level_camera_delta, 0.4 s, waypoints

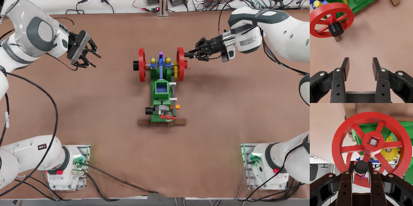R 170 852 568, -83 55 -2, 2 0 -100, 24. L -295 742 467, 42 91 0, -46 21 -86, 43. Camera 1042, -3 94 33, 100 3 0

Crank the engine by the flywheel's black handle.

R495569536501501499476 L500500500500500500499
